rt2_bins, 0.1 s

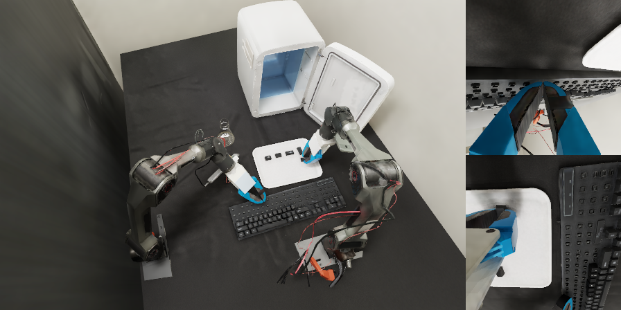R 351 -283 22, -1 0 -100, -99 -15 1, 14. L 173 -76 31, -40 -56 -73, 64 -74 22, 0. Camera -135 26 955, 48 0 -88, -2 -100 -2

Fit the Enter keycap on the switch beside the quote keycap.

0 127 128 130 128 127 128 238 128 128 128 128 129 128 255
